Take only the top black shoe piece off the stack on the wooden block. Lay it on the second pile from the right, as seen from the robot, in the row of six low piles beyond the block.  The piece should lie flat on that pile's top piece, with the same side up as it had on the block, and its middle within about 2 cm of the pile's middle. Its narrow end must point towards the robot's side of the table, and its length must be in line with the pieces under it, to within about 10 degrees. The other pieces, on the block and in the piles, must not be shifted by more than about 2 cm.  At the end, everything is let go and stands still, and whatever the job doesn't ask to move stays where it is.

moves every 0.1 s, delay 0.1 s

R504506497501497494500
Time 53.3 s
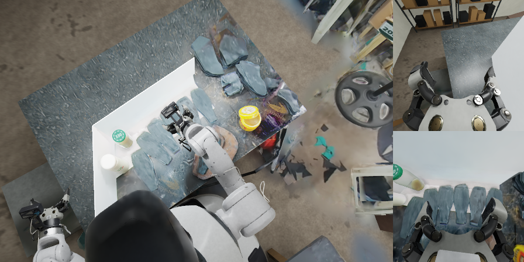C576 R473769332446563556575505566121e552763241 L349760253471528591595499531121e435757152

R508512494501493488500
R511515491501491485500
R512515492502490484500
R512514491502489484500
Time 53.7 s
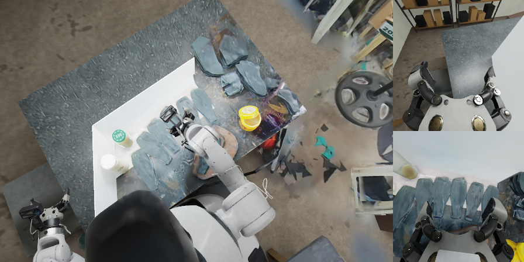C576 R477775329453572551566490575121e556762244 L349760253471528591595499531121e435757152

R513513490501489484500
R513511490501488484500
R513509491501488485500e520490520
R513508491501488485500e522488522
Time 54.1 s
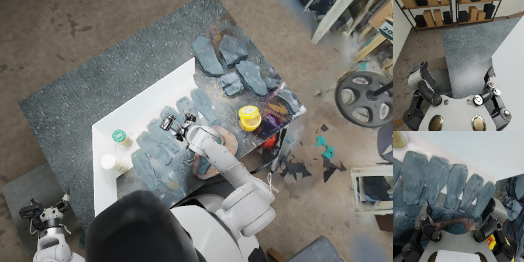C576 R483780324462581544549477584121e562759249 L349760253471528591595499531121e435757152

R514508491501487485500
R513507491500486486500
R514507491500486486500
R514506491500486486500e521481526
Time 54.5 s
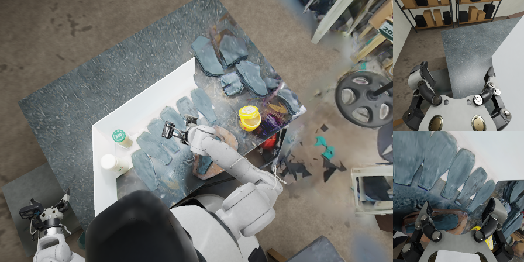C576 R489784320472589537526470592121e569754257 L349760253471528591595499531121e435757152

R514506490499486487500e523477530
R516504492500485486500
R515504491499485487500
R514504490498484489500e517474526
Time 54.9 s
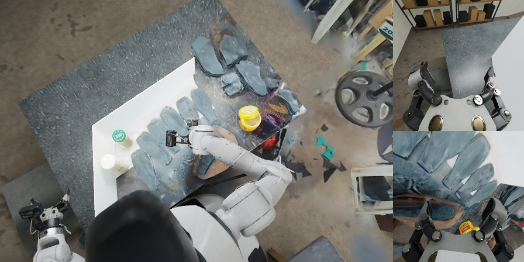C576 R495786315482594529500470595121e577746266 L349760253471528591595499531121e435757152

R515504491498484489500e518469528
R517504493499484488500
R516504492498484489500
R515505491497483490500e511473520
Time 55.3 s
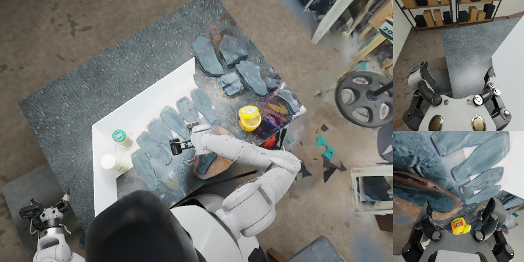C576 R501788311490597522473476593121e582737274 L349760253471528591595499531121e435757152

R516505492497483490500e511470520
R518505493498483491500
R516505492497483492500
R515506490496483493500
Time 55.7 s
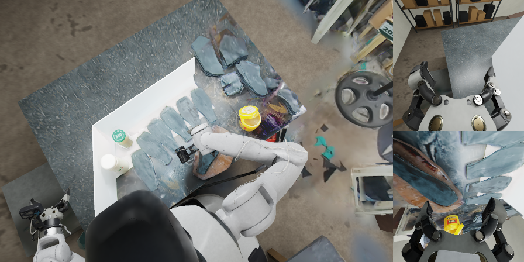C576 R508790307497599515447486584121e585728280 L349760253471528591595499531121e435757152

R514506491496483494500e507475512
R515508490495483495500e507473512
R517507494496483494500
R511505497498490496500
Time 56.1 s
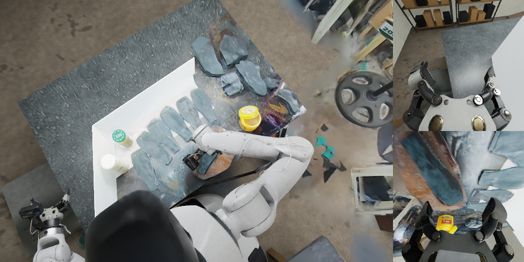C576 R513793303501600508426496568121e587720284 L349760253471528591595499531121e435757152

R509504498499492498500
R509505497498490499500
R511504499498491498500
R508501503500494498500
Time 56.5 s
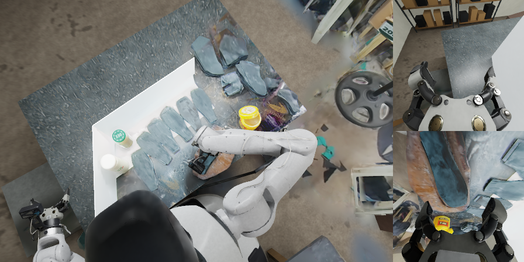C576 R516795301502600504418500558121e588711288 L349760253471528591595499531121e435757152

R505501503500495499500
R504502500499495499500
R506503500499494499500
R505503501499494500500
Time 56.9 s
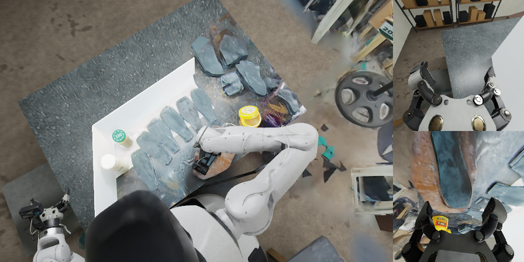C576 R518797300503600502414501550121e587705291 L349760253471528591595499531121e435757152

R504501502500496500500
R502499503
hold
hold
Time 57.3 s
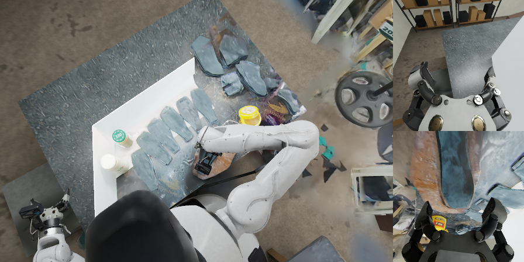C576 R519797301503600502412501547121e587702292 L349760253471528591595499531121e435757152

hold
hold
R501507501500500500495
R502514503500500500495
R503518501499500499490
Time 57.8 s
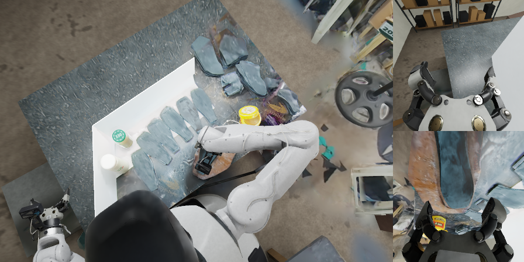C576 R519799302502600503412501547117e586703292 L349760253471528591595499531121e435757152

R502518499499500499490
R500513499500500500490
R500509498500500500490
R500507498499500500490
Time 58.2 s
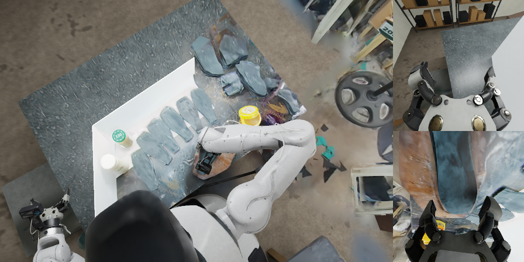C576 R519805302503600503412501547102e584704293 L349760253471528591595499531121e435757152

R501506499499500499490e495497505
R501503500500500499490e495496505
R498500502501499500490
R498500501500500501490
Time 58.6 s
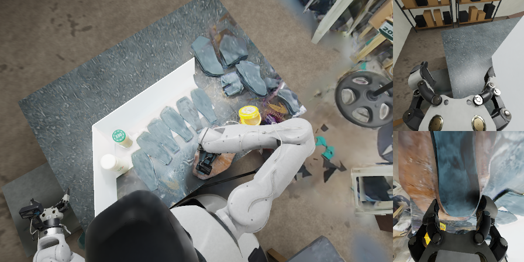C576 R520806302504600502412502547088e583704294 L349760253471528591595499531121e435757152

R499500500500500500490
R500500501500500500490
R499500500500500500490
R500500500500500500495
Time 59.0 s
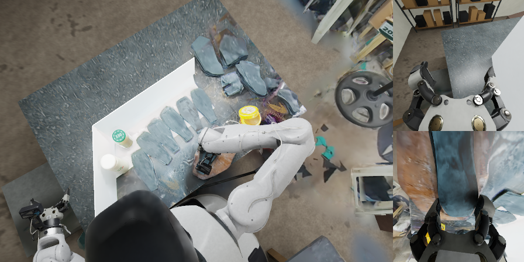C576 R520806302503600502412502547083e583704294 L349760253471528591595499531121e435757152

R500500500500500500495
R500495500500500500495
R500491500500500500505
R499485501
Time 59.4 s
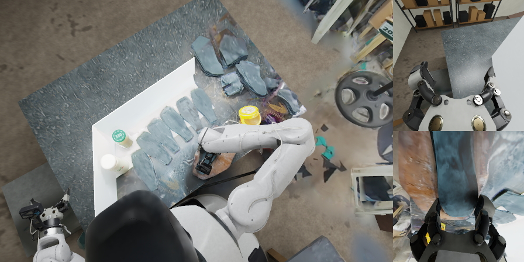C576 R520804301504600502412502547083e584703294 L349760253471528591595499531121e435757152

R500480501
R499487501
R499495501
hold
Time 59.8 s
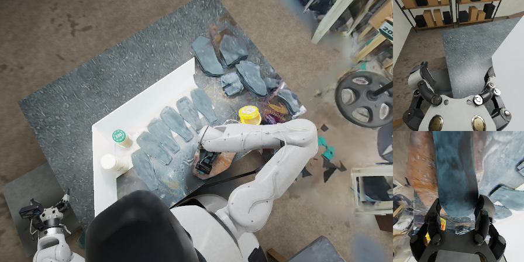C576 R520800301503600502412502547083e585701294 L349760253471528591595499531121e435757152

hold
R494496512500495500500
R488493524500489500500
R483492535502486500500
R482492538502484500500
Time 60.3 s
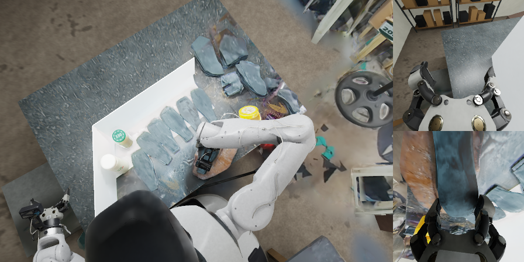C576 R516798308503600501406502535083e579697298 L349760253471528591595499531121e435757152

R482494538502483500500
R484496536502483500500
R490498522501490500500e476482512
R490499522500490499500e470479512
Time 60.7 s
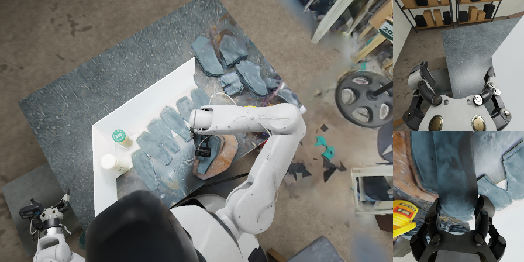C576 R510797322501600503401500515083e569690304 L349760253471528591595499531121e435757152

R487498529500485498500
R490497525502490499500
R490500522502490499500
R487502527500485500500e465488507
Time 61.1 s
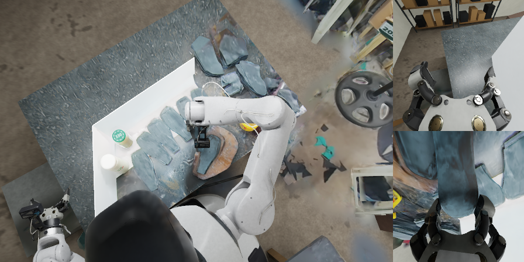C576 R505796331501600503400501497083e558684308 L349760253471528591595499531121e435757152

R490500522501490499500e471489505
R492500524502490498500
R487503527500485499500
R491503521501490499500
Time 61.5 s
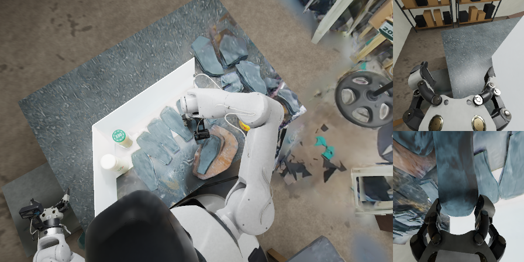C576 R500797342500600503403501478083e547682310 L349760253471528591595499531121e435757152

R491506520501490499500
R488509525499485499500
R492506521500490499500
R493510515501492499500
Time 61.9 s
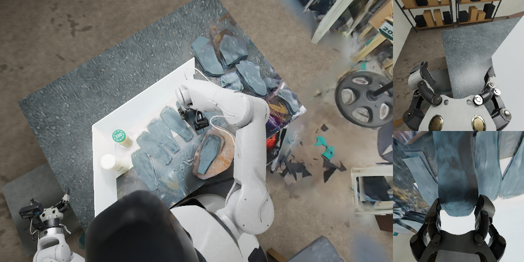C576 R495798352500600504407501463083e538685311 L349760253471528591595499531121e435757152

R493515514500490499500
R495513512500492499500
R498514507500496499500
R499514503
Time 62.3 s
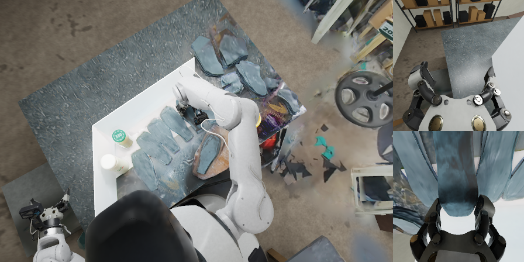C576 R493803357500600504412502453083e532690311 L349760253471528591595499531121e435757152

R499513501
R498511500
R499507499
R499506499
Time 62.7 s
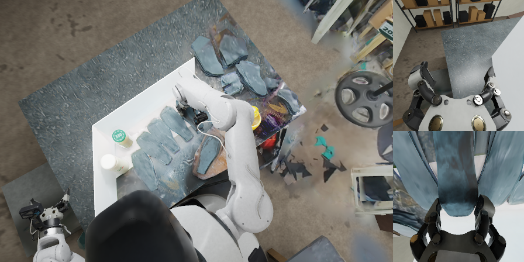C576 R493807357500600504412502453083e529694311 L349760253471528591595499531121e435757152

R499507500
R499508499
R499508498
R499506499
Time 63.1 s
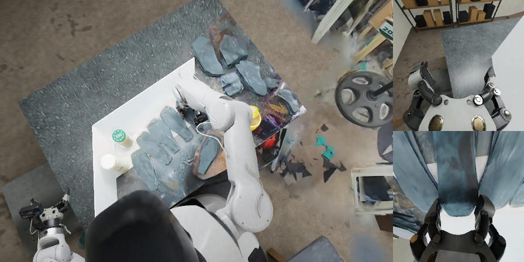C576 R493809358500600504412502453083e529696311 L349760253471528591595499531121e435757152

R499504499
R499502499
hold
hold
